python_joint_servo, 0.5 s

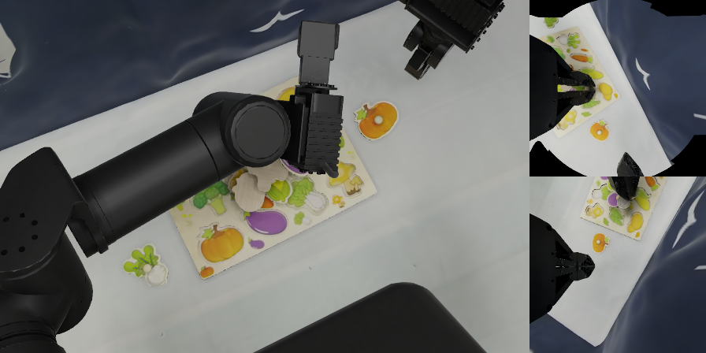R joints -77 -55 87 -87 -97 77 -15, 427 -325 74, 0 0 -100, 50 -87 0, 0. L joints -70 4 -94 -81 127 31 72, 421 -121 71, 35 -6 -93, -42 -90 -10, 12. Camera 141 32 1088, 20 -8 -98, -36 -93 0
right.servo_j([-1.347, -0.961, 1.519, -1.517, -1.689, 1.345, -0.262])
right.gripper.move(0.000)
left.servo_j([-1.219, 0.073, -1.649, -1.412, 2.209, 0.547, 1.249])
left.gripper.move(0.012)

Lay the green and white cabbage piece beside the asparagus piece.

left.servo_j([-1.222, 0.093, -1.647, -1.435, 2.208, 0.547, 1.253])
left.gripper.move(0.000)
